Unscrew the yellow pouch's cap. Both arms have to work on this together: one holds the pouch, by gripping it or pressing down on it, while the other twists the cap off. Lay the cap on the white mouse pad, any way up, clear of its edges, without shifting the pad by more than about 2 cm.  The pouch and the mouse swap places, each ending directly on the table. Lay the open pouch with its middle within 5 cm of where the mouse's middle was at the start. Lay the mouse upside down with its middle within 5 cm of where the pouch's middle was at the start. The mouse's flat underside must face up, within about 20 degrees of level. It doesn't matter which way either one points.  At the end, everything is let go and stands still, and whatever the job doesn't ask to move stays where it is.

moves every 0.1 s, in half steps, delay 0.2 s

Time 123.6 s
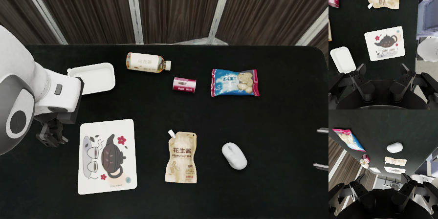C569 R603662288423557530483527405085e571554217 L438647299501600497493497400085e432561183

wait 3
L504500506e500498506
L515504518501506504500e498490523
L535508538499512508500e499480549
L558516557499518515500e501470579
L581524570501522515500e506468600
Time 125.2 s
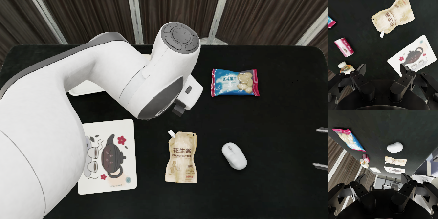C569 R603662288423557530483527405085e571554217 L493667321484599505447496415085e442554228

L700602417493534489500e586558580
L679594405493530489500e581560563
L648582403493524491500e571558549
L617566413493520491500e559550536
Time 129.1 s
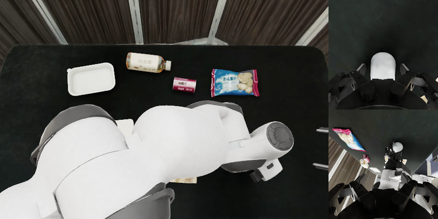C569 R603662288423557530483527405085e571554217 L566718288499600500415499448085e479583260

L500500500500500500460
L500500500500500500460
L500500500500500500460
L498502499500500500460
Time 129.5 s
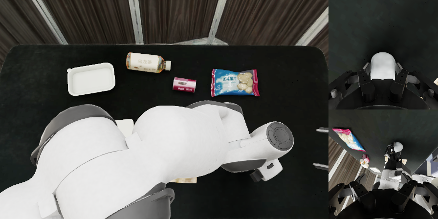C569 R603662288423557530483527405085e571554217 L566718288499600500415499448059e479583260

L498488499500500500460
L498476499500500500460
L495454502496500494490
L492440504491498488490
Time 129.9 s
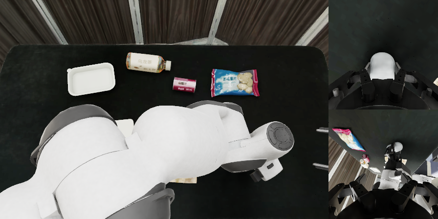C569 R603662288423557530483527405085e571554217 L566718289499600500415500448056e478582260

L481444512485496477490
L477454517481496470490
R487502506501500503500 L475460516479494465490
R475504510502500507500 L475458516479494465490
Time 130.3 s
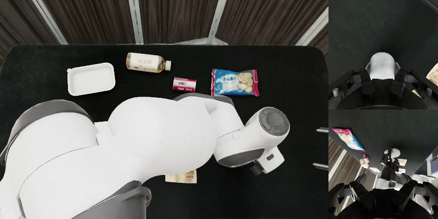C569 R603662288423557530483527405085e571554217 L565707291510599494416505445056e470576261

R457508518504500512500 L478454513479496463490
R451512525507500515500 L478454513479496463490
R445512529508500518500 L479456516478494462490
R446512527507500517500 L481458517477494464490
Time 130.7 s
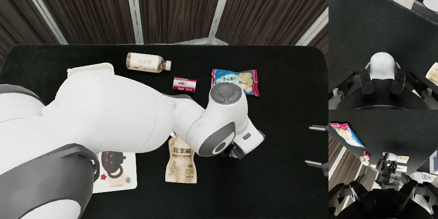C569 R597663291420551531481528406085e572555219 L560699295535592481422517440056e454574267

R446510527507500517500 L483456517479496463490
R446510527507500515500 L479456516481496463490
R444510526507502517500 L480454514479494463490
R444512526507502517500 L479454516479494465490
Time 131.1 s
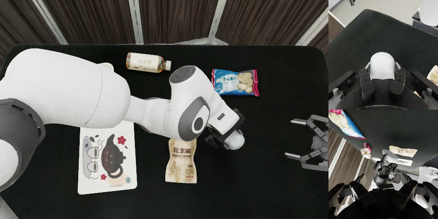C569 R586665296414539533478530407085e574555223 L556690300557576470431526433056e434579276

R444510526507500517500 L481454517479494463490
R446512527507500517500 L481454518481494463490
R445510529507500517500 L479454516481494463490
R446510527507502515500 L479454518481496465490
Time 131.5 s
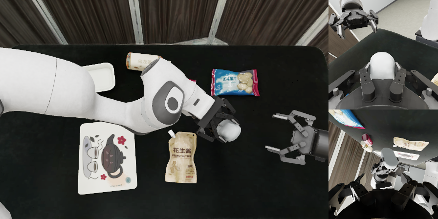C569 R575667301410528535474531408085e576557228 L553682304574557464440531426056e416590283

R446510525507500515500 L481452518481494465490
R451508523507500515500 L483456517482494468490
R469508516505500510500 L488470510489496477490
R478506513504502508500 L491474507492498482490
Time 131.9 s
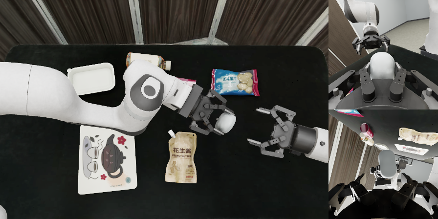C569 R563669307408513536470532410085e578559236 L548673309588529462453533418056e398607285

R479500511504500508500 L493474508493498485490
R474504512504500508500 L492474510492498482490
R478508509502500505500 L490482509493498485490
R486502510502500505500 L492484505495498490490
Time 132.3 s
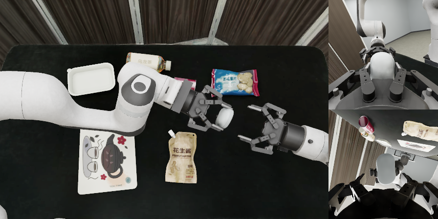C569 R557669310407506536467532411085e580561241 L546668311591515462459533415056e392616285

R490498505 L497488503498498493490
R490502505 L497486503496498492490
R488504504501500503500 L494484504495498490490
R485504505501500504500 L492484505496498488490
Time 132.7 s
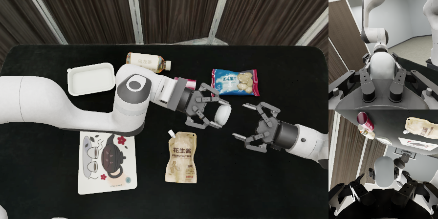C569 R554670311407503536467532411085e581563243 L545666312593507463463532413056e389622284

R488504504 L494486506496500492490
R494502504 L497492501
L500494500
L501496498
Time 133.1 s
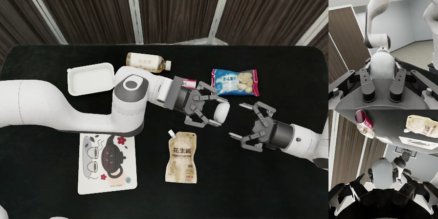C569 R552671312407501536466531411085e581564245 L544664313593501464465531412056e387626284

hold
hold
hold
hold
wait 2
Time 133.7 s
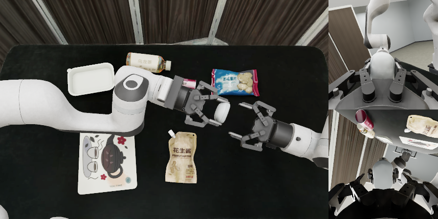C569 R552671312407501536466532411085e581564245 L544663313593501463465531412056e387626284

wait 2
R488500504502502501493
R473498509502502501493
R464498512500500500495
R467498514
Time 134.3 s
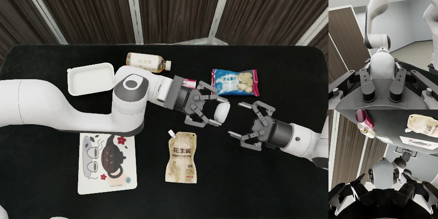C569 R551670313407500537465532412080e580564245 L544663313593501463465531412056e387625284

R479498511
R485500507
R486500503
R485500505
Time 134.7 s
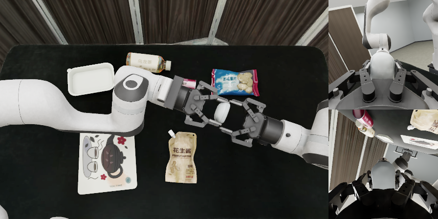C569 R545670315407500536465532412078e578563245 L544663313593501463465531412056e387625284

R485500505
R485500505499502502500
R487500506
R492500504
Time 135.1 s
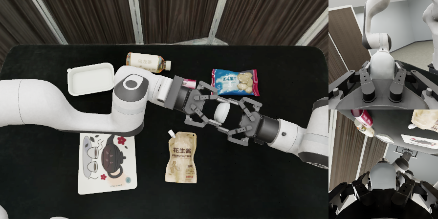C569 R542670316407500537465531412078e577563245 L544663313593501463465531412056e387625284

hold
hold
hold
hold
